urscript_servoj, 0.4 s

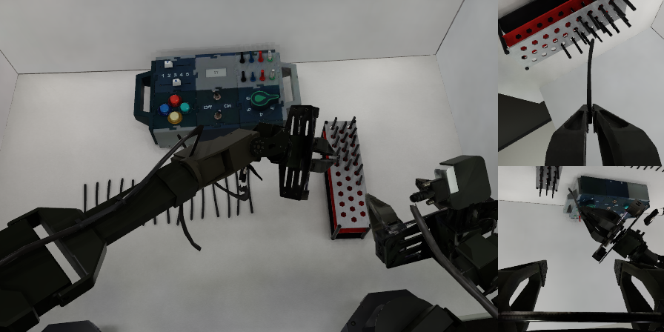R joints 31 -72 46 -17 63 21, 168 -247 385, 79 22 -57, -23 97 6, 71. L joints -52 18 2 -35 30 -95, 297 -200 254, 17 -71 -68, 86 -23 46, 3. Camera -31 -39 931, 43 -2 -90, -9 -100 -2
servoj([0.5445, -1.2630, 0.8115, -0.2906, 1.1021, 0.3579]) # right
rq_move(0) # right
servoj([-0.9057, 0.3174, 0.0343, -0.6133, 0.5272, -1.6535]) # left
rq_move(244) # left

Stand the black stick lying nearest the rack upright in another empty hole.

servoj([-0.9418, 0.4651, -0.2272, -0.5997, 0.7536, -2.0228]) # left
rq_move(255) # left
